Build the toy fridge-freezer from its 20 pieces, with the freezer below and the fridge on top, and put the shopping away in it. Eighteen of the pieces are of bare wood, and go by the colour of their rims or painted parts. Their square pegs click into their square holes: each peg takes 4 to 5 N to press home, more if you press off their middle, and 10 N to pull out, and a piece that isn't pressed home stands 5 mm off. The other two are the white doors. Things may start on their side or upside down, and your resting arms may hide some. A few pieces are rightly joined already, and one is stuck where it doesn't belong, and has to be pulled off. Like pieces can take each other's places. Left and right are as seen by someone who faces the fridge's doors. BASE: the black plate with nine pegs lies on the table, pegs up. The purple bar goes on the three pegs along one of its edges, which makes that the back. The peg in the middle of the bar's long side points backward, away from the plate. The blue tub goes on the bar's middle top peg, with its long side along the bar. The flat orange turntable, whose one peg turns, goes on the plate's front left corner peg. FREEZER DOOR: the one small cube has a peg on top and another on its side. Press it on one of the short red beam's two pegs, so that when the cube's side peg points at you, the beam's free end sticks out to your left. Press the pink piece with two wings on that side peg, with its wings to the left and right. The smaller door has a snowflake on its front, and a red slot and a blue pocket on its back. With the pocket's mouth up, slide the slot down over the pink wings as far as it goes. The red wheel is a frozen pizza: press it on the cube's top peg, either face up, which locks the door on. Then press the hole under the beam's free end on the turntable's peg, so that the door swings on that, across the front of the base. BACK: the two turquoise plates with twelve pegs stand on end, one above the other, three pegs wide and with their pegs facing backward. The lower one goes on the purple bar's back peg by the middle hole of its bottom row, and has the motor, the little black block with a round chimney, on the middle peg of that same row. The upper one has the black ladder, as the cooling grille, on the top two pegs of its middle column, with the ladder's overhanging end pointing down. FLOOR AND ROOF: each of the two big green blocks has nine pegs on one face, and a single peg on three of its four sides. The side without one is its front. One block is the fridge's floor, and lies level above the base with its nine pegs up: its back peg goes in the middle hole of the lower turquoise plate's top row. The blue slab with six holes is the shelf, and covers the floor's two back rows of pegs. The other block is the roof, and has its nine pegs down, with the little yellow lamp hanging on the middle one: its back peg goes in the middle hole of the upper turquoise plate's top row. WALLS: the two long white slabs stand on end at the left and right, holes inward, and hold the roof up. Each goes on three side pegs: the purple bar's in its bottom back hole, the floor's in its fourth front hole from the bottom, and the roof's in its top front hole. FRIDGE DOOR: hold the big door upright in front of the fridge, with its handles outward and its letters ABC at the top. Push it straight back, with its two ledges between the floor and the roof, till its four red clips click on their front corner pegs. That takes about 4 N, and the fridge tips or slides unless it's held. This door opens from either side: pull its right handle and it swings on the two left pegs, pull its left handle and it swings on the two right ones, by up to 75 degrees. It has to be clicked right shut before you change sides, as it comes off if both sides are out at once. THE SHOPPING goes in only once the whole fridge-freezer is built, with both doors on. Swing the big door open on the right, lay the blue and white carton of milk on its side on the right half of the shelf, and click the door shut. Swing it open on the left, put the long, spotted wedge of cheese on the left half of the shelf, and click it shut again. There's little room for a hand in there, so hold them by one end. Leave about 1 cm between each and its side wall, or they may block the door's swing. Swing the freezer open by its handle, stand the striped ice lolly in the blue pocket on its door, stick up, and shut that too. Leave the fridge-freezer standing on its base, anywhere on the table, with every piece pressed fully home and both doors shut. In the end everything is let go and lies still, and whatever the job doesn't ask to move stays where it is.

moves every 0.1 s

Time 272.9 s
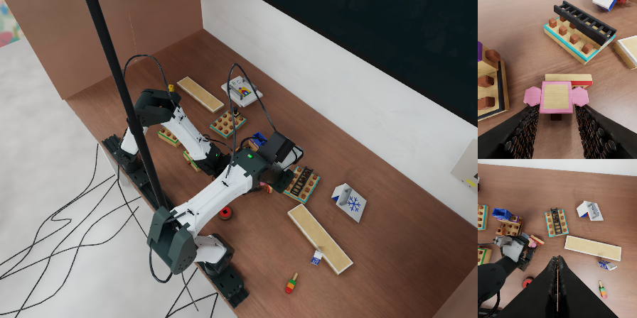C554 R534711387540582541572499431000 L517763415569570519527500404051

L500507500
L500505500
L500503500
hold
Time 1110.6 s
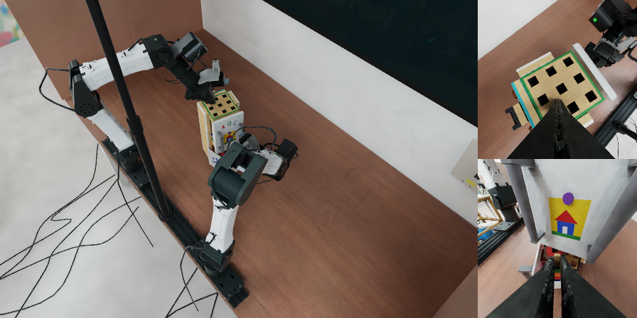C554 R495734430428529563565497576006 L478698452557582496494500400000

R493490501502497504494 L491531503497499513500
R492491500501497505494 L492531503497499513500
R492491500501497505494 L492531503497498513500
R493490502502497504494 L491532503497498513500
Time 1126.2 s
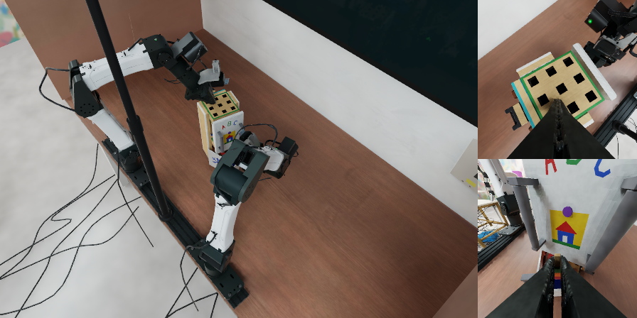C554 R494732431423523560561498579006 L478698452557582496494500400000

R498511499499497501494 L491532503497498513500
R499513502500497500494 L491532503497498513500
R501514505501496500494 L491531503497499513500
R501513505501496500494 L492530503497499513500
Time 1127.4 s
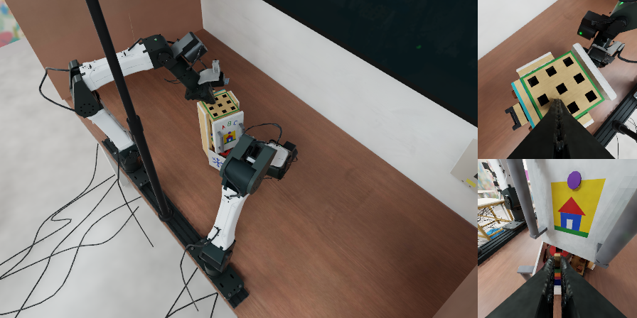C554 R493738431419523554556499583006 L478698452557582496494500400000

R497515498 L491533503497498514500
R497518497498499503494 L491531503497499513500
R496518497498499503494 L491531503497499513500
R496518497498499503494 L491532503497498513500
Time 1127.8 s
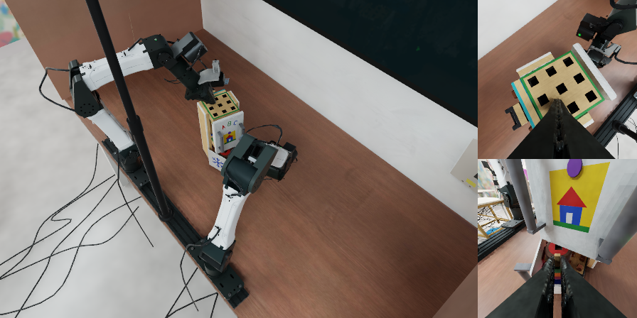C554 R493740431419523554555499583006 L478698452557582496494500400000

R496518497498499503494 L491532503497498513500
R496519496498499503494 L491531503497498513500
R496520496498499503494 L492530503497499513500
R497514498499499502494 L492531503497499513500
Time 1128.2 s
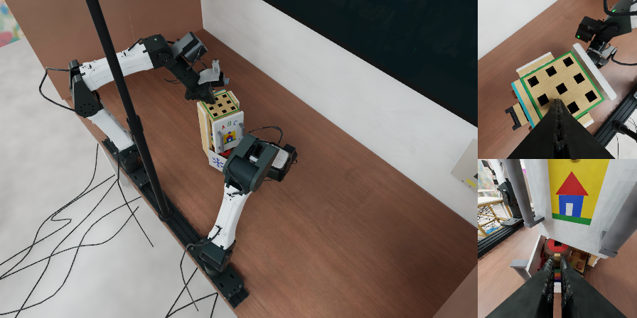C554 R494743432419523554555499583006 L478698452557582496494500400000

R498510500501499501494 L491532503497498513500
R499508500 L491532503497498514500
R498508500 L491531503497498513500
R498508500 L491532503497499513500
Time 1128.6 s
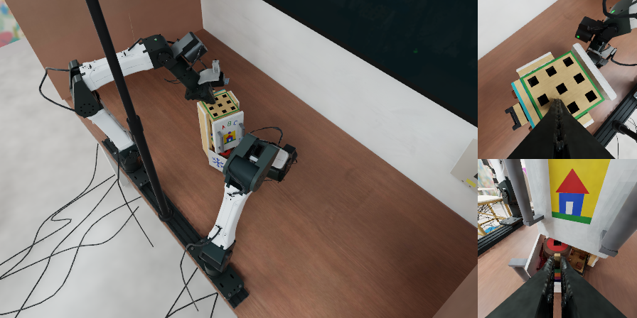C554 R494743432419523554555498583006 L478698452557582496494500400000

R498508499 L491533503497499514500
R498507499 L491531503497498513500
R498507499 L491532503497498513500
R498508499 L491532503497498513500
R498508500 L492531503497499513500
R498508499 L492531503497499513500
R498508499 L492531503497498513500
R498507499 L491532503497498513500
R498508499 L491532503497498513500
R498508500 L491531503497499513500
R498508499 L492530503497499513500
R498508499 L492531503497498513500
R498508499 L491532503497498513500
R498508499 L491532503497498514500
R498508499 L491531503497499513500
R498506500 L491532503497498513500
R499502500 L491533503497498514500
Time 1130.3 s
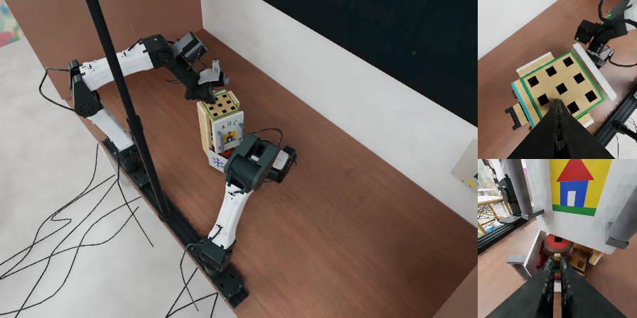C554 R493745432419523553555499584006 L478698452557582496494500400000

L491531503497498513500
L491531503497499513500
L491532503497499513500
R501499501501501501515 L491531503497499513500
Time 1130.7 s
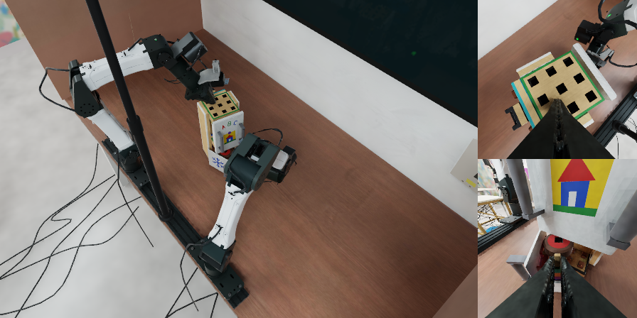C554 R493745432419523553554498584008 L478698452557582496494500400000

R503499500500501501515 L491531503497498513500
R502499499499501501512 L492531503497498513500
R502500499 L491532503497498513500
L491531503497499513500
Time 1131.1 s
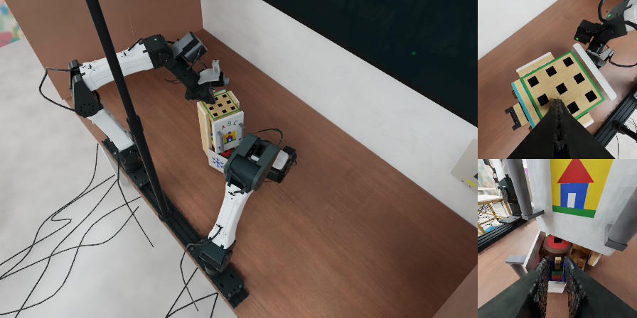C554 R493745432419523554554497584020 L478698452557582496494500400000

L491531503497499513500
L492531503497498513500
L491531503497498513500
L491531503497498513500
L491531503497499513500
R506491498 L491531503497499513500
R512483496501501500500 L491531503497498513500
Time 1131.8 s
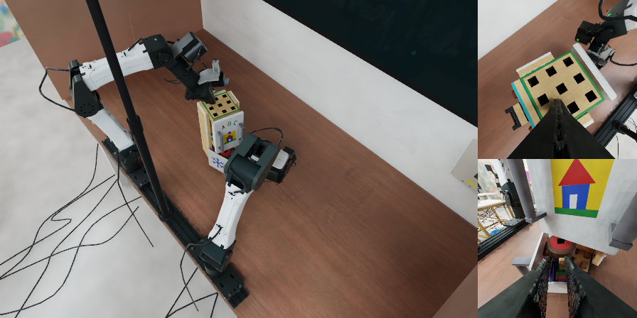C554 R493743430418522552554504584020 L478698452557582496494500400000

R518475496505501495500 L491532503497498513500
R519472495507501493500 L491532503497498513500
R508474485502502488500 L491531503497499513500
R499475475498504483500 L492530503497499513500
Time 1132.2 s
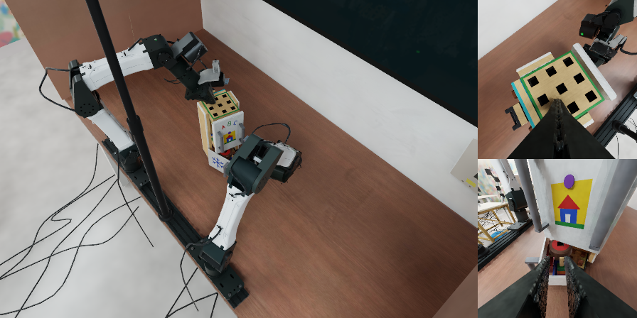C554 R496737427420524554556502583020 L478698452557582496494500400000

R495480475495504485500 L492531503497499513500
R494492473489509488500 L491532503497498513500
R495507472485513488500 L491532503497498514500
R495515468481519490500 L491531503497498513500
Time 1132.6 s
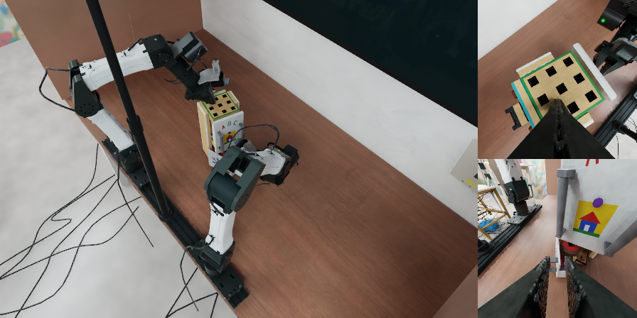C554 R494732420426536558560496580020 L478698452557582496494500400000

R498517470482522490500 L491532503497499513500
R501516479484518495500 L491533503497499514500
R502520484486517498500 L491531503497498513500
R503522489490516497500 L491532503497498513500
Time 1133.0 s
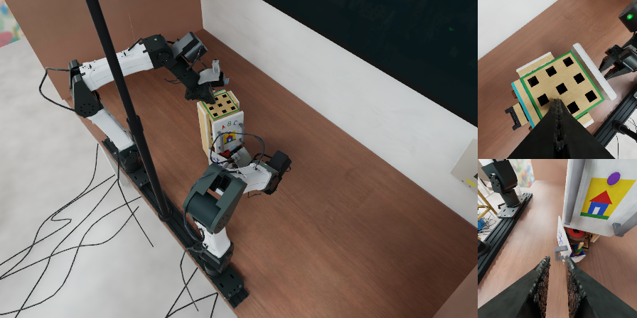C554 R493736414440548564572497569020 L478698452557582496494500400000

R500522487491515497500 L491532503497498513500
R500516490493513498500 L491531503497499513500
R500513495494509499500 L492531503497499513500
R498511499495506500500 L492531503497498513500
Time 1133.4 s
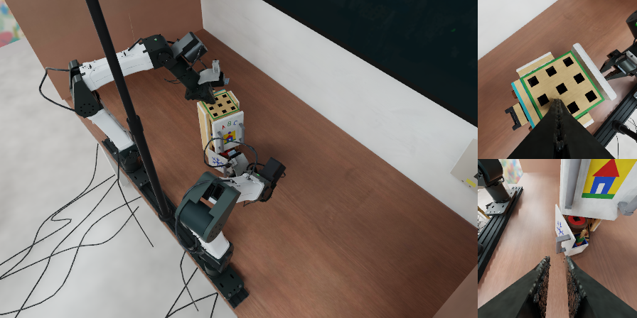C554 R493741411449552568580499561020 L478698452557582496494500400000

R498510502496505499500 L491531503497498513500
R497511502497504499500 L491532503497498513500
R497512501496504499500 L491531503497499513500
R497513501496504500500 L492531503497499513500
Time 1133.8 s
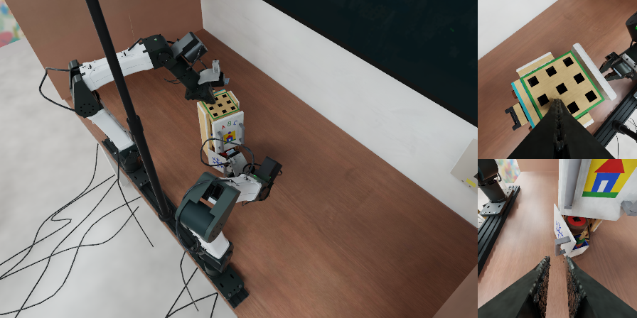C554 R492742413451553569581498559020 L478698452557582496494500400000

R499512499496504500500 L492531503497498513500
R500510498496503500500 L491532503497498513500
R500508497497503499500 L491532503497498513500
R500506498498502499500 L491531503497499513500
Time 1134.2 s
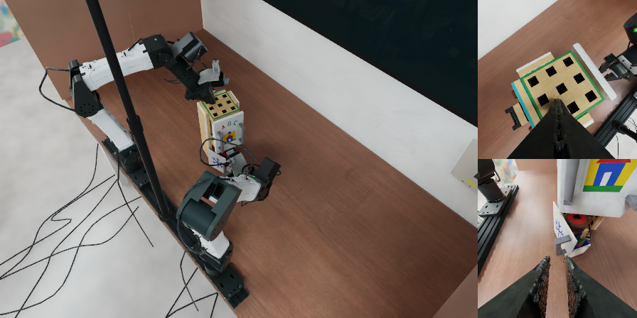C554 R491744413451554569581500558020 L478698452557582496494500400000

R500506497498502499500 L492531503497499513500
R500505498 L492531503497498513500
R500505497 L491531503497498513500
R500505497 L491532503497498513500
R500505498 L491532503497499513500
R500505498 L492531503497499513500
R500505497 L492530503497499513500
R500505497 L492531503497498513500
R500505498 L491532503497498513500
R500505498 L491533503497498514500
R501505498 L491532503497499513500
R500505497 L491531503497499513500
R500505498 L491531503497498513500
R500505498 L492531503497498513500
R500505497 L491532503497498513500
R501505497 L491532503497499513500
R501505498 L491531503497499513500
R501505498 L492530503497498513500
R501505497 L492531503497498513500
R501505498 L491532503497498513500
R501505498 L491532503497499513500
R501505498 L491531503497499513500
R500505497 L492530503497498513500
R501505498 L492531503497498513500
R500505498 L491532503497498513500
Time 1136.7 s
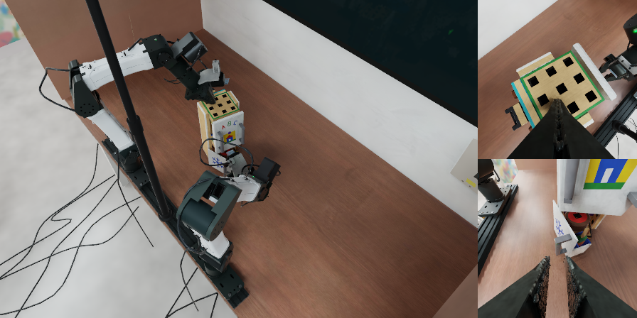C554 R491744413451554569582500558020 L478698452557582496494500400000

R500504498 L491532503497499513500
R500504498 L491531503497499513500
R500503498 L492531503497499513500
R500503498 L491531503497498513500
R500503498 L491532503497498513500
R500503498 L491532503497498513500
R500503498 L492531503497499513500
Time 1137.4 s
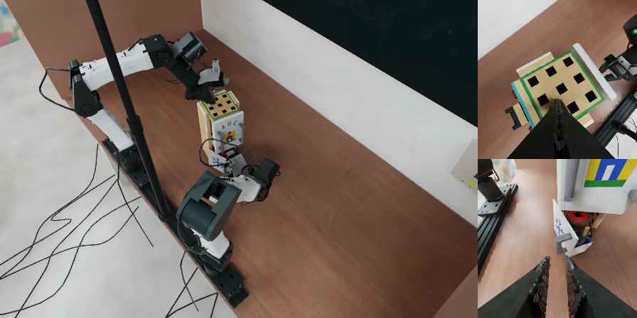C554 R491745413452555568582501557020 L478698452557582496494500400000

R500502499 L492530503497499513500
L492531503497499513500
L491532503497498513500
L491532503497498514500
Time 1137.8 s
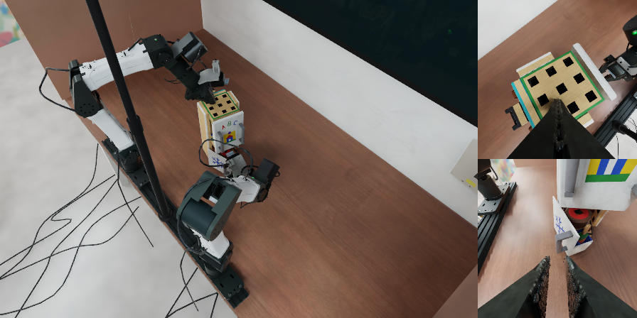C554 R491745413452555568582501557020 L478698452557582496494500400000

L491532503497498513500
R500499507499499498500 L491532503497498513500
R500500513498498497500 L491532503497499514500
R497505515498499498500 L492531503497499513500
R496510516498500499500 L491532503497499513500
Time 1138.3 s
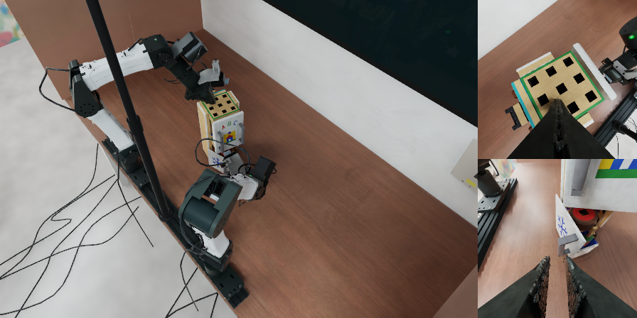C554 R489747415452557566581500559020 L478698452557582496494500400000

R495510515 L491532503497498513500
R495512512497502501500 L491532503497498513500
R496512509497502502500 L491531503497498513500
R496512507497502502500 L492530503497499513500
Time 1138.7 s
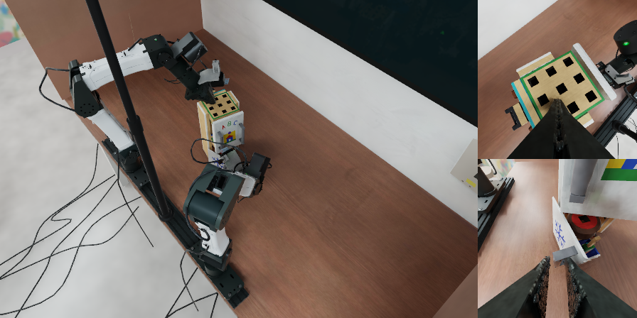C554 R487749420452557567581498559020 L478698452557582496494500400000

R497511503496502502500 L492530503497499513500
R497509501496501502500 L491532503497498513500
R499507500497501501491 L491532503497498514500
R500506500498501501491 L491532503497498513500
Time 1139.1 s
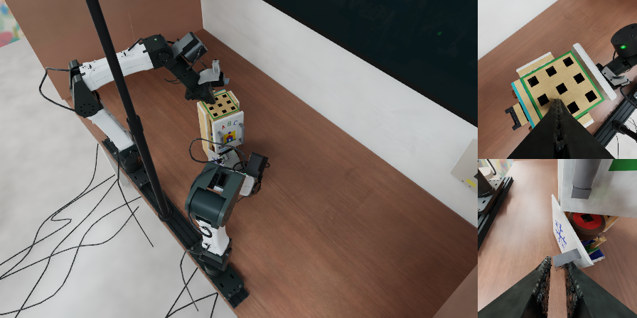C554 R486750420452557567581500558015 L478698452557582496494500400000

R501505500498501501495 L491532503497498513500
R500506499 L491532503497499514500
R500506499 L492531503497499513500
R500506499 L491532503497498513500
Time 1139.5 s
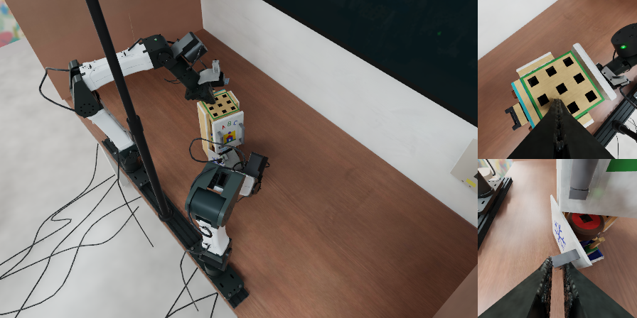C554 R487750421453557567582500558012 L478698452557582496494500400000

R504504501500500501500 L491532503497498513500
R509502502501501501500 L491531503497498513500
R513499505503500502500 L492531503497499513500
R517496508506500502500 L491531503497499513500
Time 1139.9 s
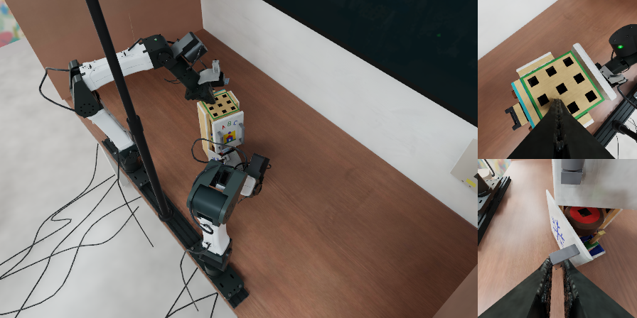C554 R488752420453557567583502556012 L478698452557582496494500400000

R517494511508499502500 L491531503497499513500
R517491514509498502500 L491532503497498513500
R517490515509497503500 L491532503497498513500
R518489517510497503500 L491531503497498513500
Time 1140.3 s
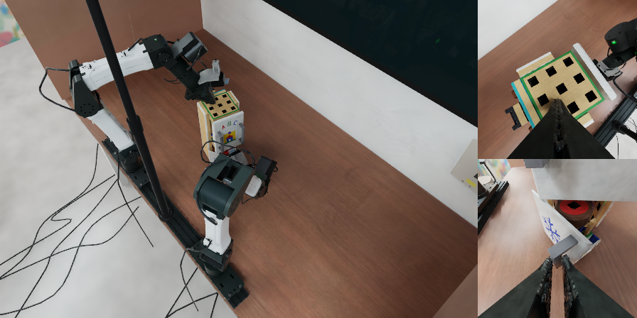C554 R492753422451553570583503556012 L478698452557582496494500400000

R517489517510497502500 L492530503497499513500
R516489517510498503500 L492530503497499513500
R515489517510498503500 L491532503497498513500
R515490517509498503500 L491532503497498514500
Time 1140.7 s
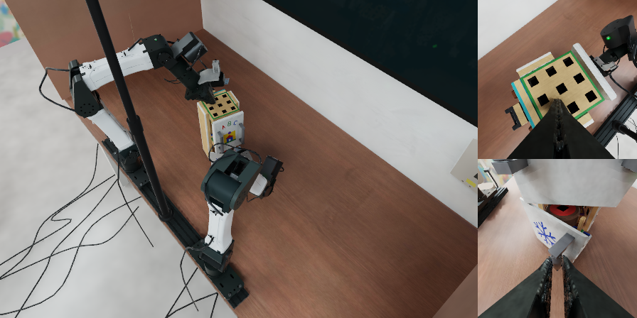C554 R496753426450547573582501557012 L478698452557582496494500400000

R514490518509498504500 L491532503497498513500
R515490518509499504500 L491532503497499513500
R514491518508499505500 L491532503497499514500
R513492517507499505500 L492531503497498513500
